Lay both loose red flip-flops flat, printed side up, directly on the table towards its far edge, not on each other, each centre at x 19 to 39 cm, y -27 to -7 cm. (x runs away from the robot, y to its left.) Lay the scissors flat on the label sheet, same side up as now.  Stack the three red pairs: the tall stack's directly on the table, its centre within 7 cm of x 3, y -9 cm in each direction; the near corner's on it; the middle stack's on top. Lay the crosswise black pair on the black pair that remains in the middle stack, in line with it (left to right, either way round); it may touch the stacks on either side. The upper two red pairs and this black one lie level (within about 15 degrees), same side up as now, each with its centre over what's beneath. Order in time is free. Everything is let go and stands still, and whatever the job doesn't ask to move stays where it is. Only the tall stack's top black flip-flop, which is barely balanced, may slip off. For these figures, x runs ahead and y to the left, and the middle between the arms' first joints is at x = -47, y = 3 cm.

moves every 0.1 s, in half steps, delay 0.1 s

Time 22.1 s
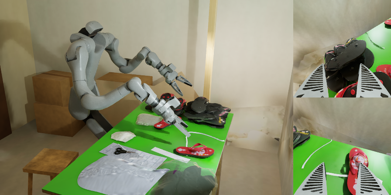C520 R557691629573568501501500400099e425654645 L574670741572561467435542436103e465633828

R447506611500470494500 L565482502545538501500
R446506615501470496500 L556478503543538501500
R447504622501468497500 L555470505541538502500
R448502619502468495500e448498474 L558458502539538503500
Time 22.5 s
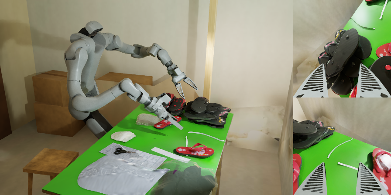C520 R547692653574565517523500403099e412657642 L580676739556577470418550474103e486605829

R449500617502468495500e452494473 L557452494536538504500
R449504612501470496500 L553456483533540509500
R449500617501468496500 L548472474533538515500
R456502606501472496500 L543486467530532519500
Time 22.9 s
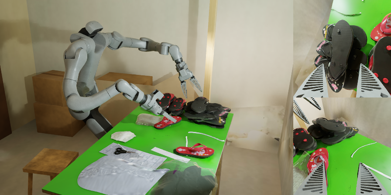C520 R536693681569562537547500412099e403657638 L587677739537591481410541517103e502590817

R465502590500476494500 L539496462525528521500
R477510572501482496500 L532506465518518521500
R487518558501486497500 L527512469514512520500e545452390
R500522534499492498500 L521508471509506518500e533450403
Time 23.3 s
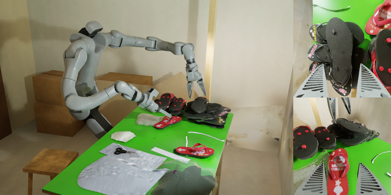C520 R531695696565560546558499419099e400656638 L591681735521597491409523534103e512586800

R510520516 L533488473505502509500
R511514507 L518494480502500506500
R510506503 L506500487502502506500
R508500499 L501498496e502480476
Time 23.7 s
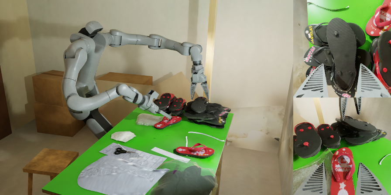C520 R531699700564560548560499420099e400657639 L595682732513599495408514536103e516580786

R506498498 L502494495
R503496497 L509490495
R503498497 L503496497
R503498497
